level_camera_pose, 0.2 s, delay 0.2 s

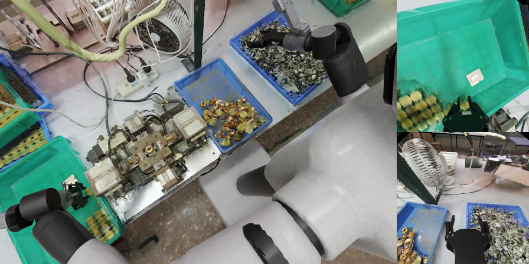R 225 607 579, -53 59 61, 74 -2 67, 70. L -409 734 6, -12 98 15, -32 -18 93, 25. Camera 736, 0 95 31, 100 0 0
R556652395447559561574498567070 L398683251488598515468482593025

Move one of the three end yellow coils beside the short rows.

L392681228484598511452482586013
